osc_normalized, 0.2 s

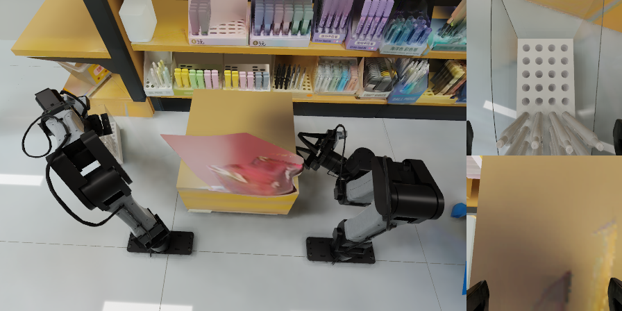R 288 -145 164, 54 84 3, 6 -1 -100, 84. L 324 532 139, 50 17 -85, 34 -94 1, 98. Camera -166 40 857, 50 3 -87, 5 -100 0

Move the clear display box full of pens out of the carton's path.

[0.000, 0.000, 0.000, 0.000, 0.000, 0.000, -0.71, 0.008, 0.009, -0.062, 0.000, 0.000, 0.000, -1.00]
